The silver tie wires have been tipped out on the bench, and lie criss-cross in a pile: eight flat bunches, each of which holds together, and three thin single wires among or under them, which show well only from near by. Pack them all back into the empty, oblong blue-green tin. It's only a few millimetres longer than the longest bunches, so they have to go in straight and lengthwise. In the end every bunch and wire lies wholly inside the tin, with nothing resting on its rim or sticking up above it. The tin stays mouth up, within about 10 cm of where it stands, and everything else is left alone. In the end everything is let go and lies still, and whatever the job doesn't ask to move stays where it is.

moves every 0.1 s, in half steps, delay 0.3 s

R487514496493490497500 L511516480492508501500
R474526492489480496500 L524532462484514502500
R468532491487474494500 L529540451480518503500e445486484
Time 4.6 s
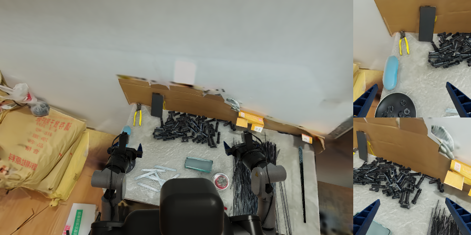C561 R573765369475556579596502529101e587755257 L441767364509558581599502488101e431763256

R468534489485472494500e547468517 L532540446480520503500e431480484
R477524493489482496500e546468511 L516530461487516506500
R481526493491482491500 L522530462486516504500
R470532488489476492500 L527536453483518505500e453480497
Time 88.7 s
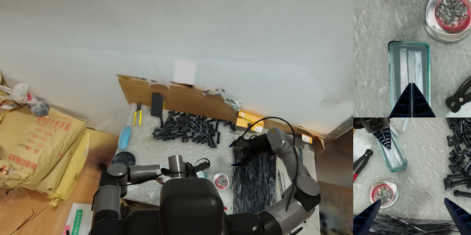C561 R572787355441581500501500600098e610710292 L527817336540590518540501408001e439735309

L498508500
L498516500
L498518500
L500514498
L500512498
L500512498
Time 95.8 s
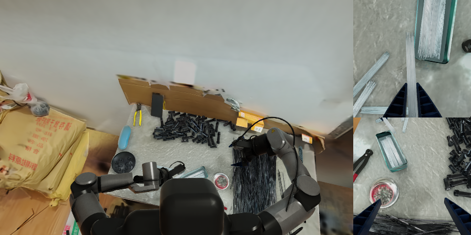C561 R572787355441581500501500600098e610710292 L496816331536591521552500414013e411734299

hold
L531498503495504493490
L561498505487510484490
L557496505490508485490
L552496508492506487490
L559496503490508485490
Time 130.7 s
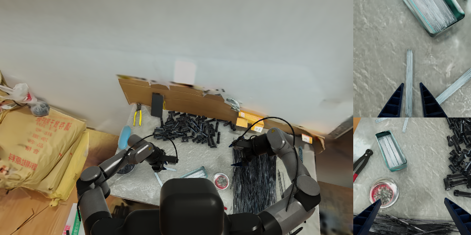C561 R572787355441581500501500600098e610710292 L485816349542591493484500401023e419732306

L489498506
L489498506500504500500
L495500505
hold
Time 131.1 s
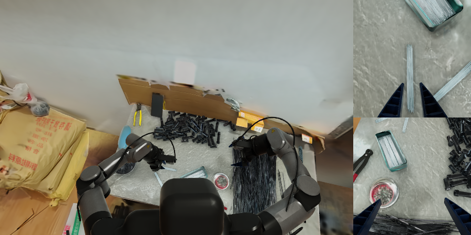C561 R572787355441581500501500600098e610710292 L483816350542591492481500402023e419731306

hold
hold
hold
hold
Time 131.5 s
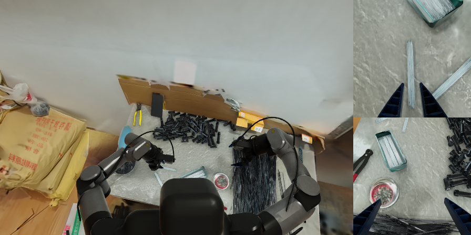C561 R572787355441581500501500600098e610710292 L482816350541591491479500402023e420731306

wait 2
L500520502
L500542502
L500550500
L497548496
L497536496
L497528494
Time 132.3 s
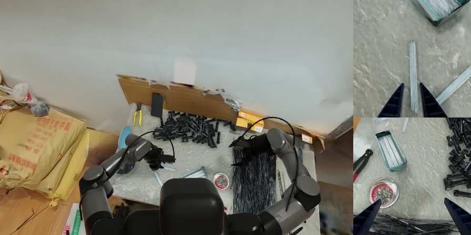C561 R572787355441581500501500600098e610710292 L482820351542590492479501402023e422733306

L497516496500500502477
L497508496500500502477
L500504498500500500489
L497504496500500500489
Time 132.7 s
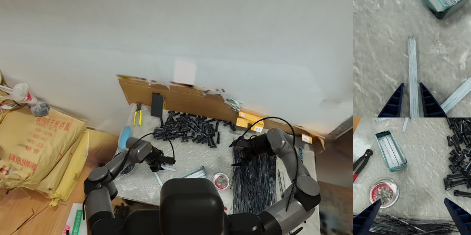C561 R572787355441581500501500600098e610710292 L482827351541591492479500402012e426735306

L497504496500500500489
L497484496
L497466496
L503448495500498500490
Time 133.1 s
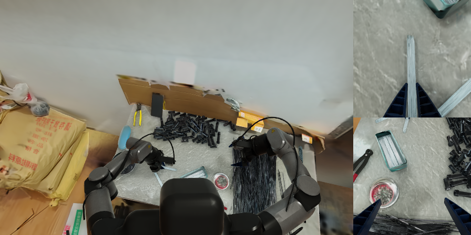C561 R572787355441581500501500600098e610710292 L482827351542591492479501402012e425735306

L512436496500496500490
L517456493502494498490
L517480491502494498490
L514496486500494500490
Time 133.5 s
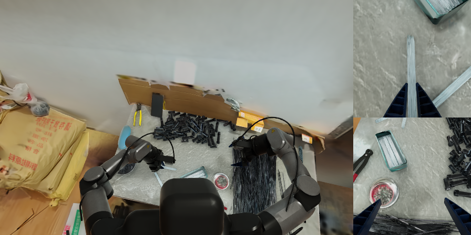C561 R572787355441581500501500600098e610710292 L482820350541591492482499402012e421733305

L511496490502494500490
L511498490
L508498489500496500490
L510498488500494500490
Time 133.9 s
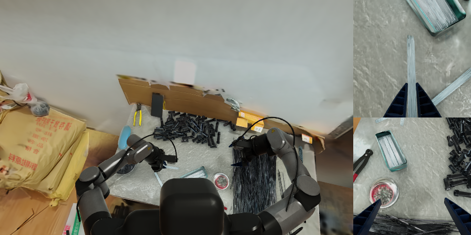C561 R572787355441581500501500600098e610710292 L485815349542591495487500401012e418732305

L509498491
L505500493
L501500496
hold
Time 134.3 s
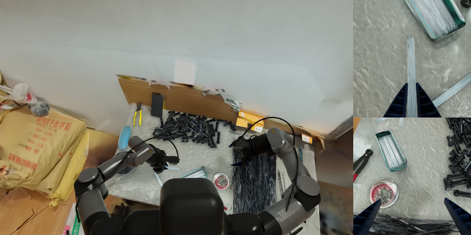C561 R572787355441581500501500600098e610710292 L487815347542591497491501400012e417732304

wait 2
L523500490500490498490
L545498487499480496490
L563498478499480494490
L569498477499478492490
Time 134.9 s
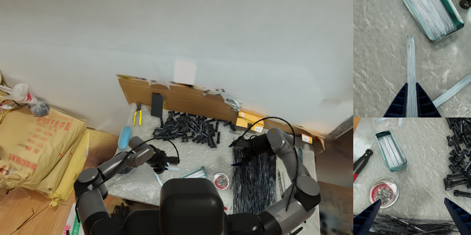C561 R572787355441581500501500600098e610710292 L488815347543590498493501400012e417732304

L573498476501476492490
L573498476501474492490
L550498480501486494490
L544498481501488496490
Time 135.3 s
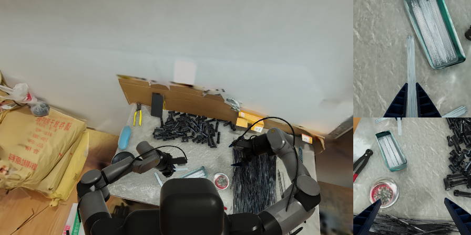C561 R572787355441581500501500600098e610710292 L500814344546589505511500401012e419736303

L547498487501482496490
L553498480501486494490
L528500487500492498490e518522487
L522500488500494498490e516520487
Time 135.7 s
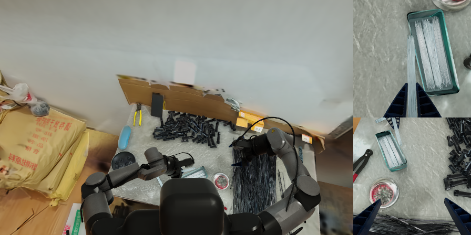C561 R572787355441581500501500600098e610710292 L512814341548587514527500404012e423740301

L527496494501490496490
L527496492499492496490
L523498490500494498490
L517498495500494498490
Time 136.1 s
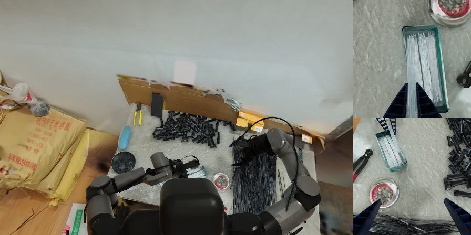C561 R572787355441581500501500600098e610710292 L516814339548586517533500406012e426744299

L515498494500496498490
L513498494502496500490
L515498494502496500490
L515500492500496498490
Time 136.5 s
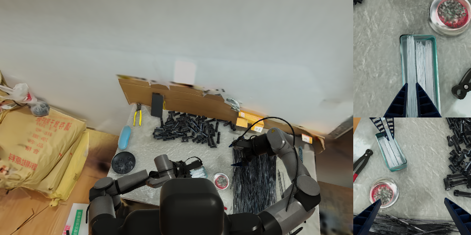C561 R572787355441581500501500600098e610710292 L520814338548585520538500408012e429746297

L511500494
L505500495
hold
hold
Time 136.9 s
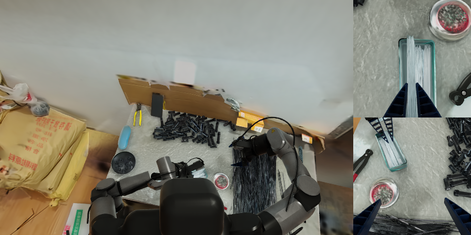C561 R572787355441581500501500600098e610710292 L523814337548585522541500409012e430747297

hold
L502512498
L500524498
L498526498
L492522499
L491516497
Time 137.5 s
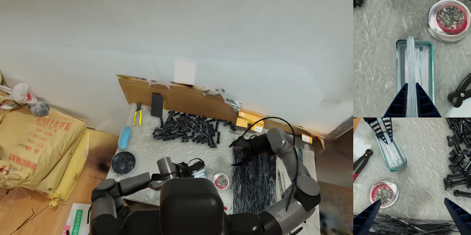C561 R572787355441581500501500600098e610710292 L523815337549584522541500409012e431748296

L488516498
L490516502497500507490
L494516501494500513490
L500512502494500513490
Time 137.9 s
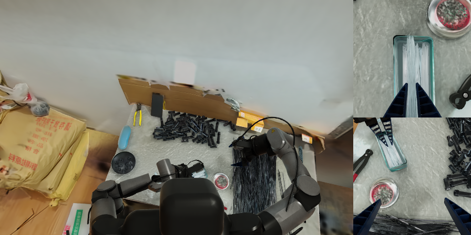C561 R572787355441581500501500600098e610710292 L523818336549584522541500409012e432748295

L501510504496500513490
L497508505497498509514
L500502502498500502506
hold
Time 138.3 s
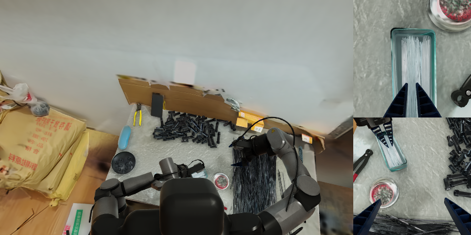C561 R572787355441581500501500600098e610710292 L522821336542589519541500409012e434748297

L499502504
L499502504
hold
hold
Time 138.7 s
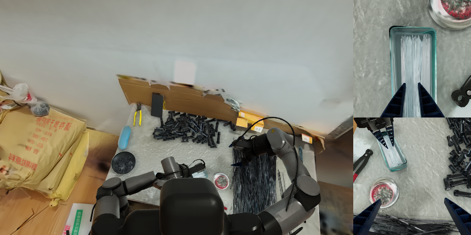C561 R572787355441581500501500600098e610710292 L522822336541590518541500409017e436747298

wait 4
L496476501
L494452501500504500500
L484460502502518500500
L472482500502530500500
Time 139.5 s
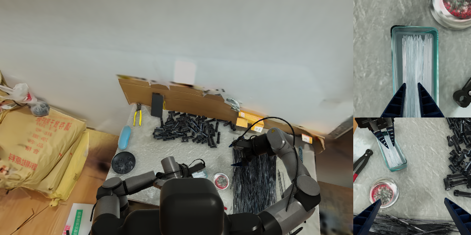C561 R572787355441581500501500600098e610710292 L521821336540590517541500409017e436747298

L462496500500532500500
L461496498500534500500
L458500501500534500500
L456502501500532502500
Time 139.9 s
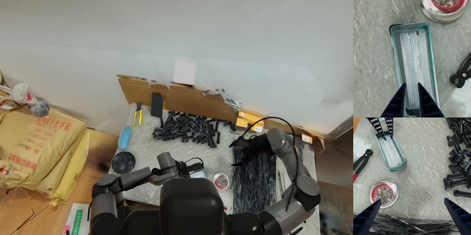C561 R572787355441581500501500600098e610710292 L517816335542590511526500403017e431743301

L458502501500532502500
L457502499500534502500
L454502501500534502504
L456502501500534502500
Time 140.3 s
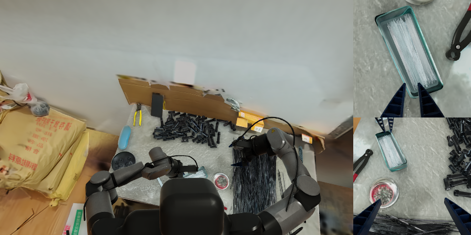C561 R572787355441581500501500600098e610710292 L509815334544590499497500400017e425739303

L456502501500534502500
L457500499500534500500
L456500501500534500500
L456500501500534502500
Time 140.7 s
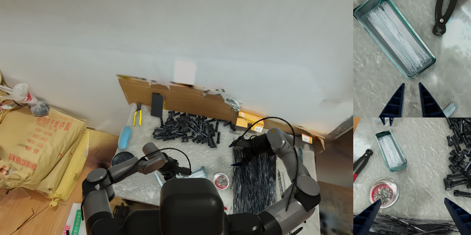C561 R572787355441581500501500600098e610710292 L502816334542590489473500404021e423736304

L458498501500534502500
L458498501500534502500
L456500501500534502505
L457502499500534502505
